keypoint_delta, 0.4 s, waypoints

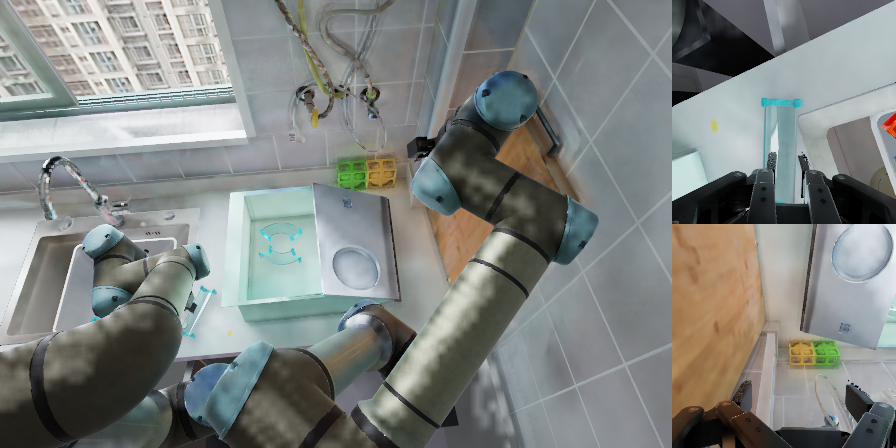R 196 629 566, -5 87 49, -100 -1 -8, 88. L -413 1014 397, 28 96 -9, -92 29 28, 22. Camera 1266, -2 84 54, 100 2 0

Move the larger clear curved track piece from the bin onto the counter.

L530391515461510504531494516
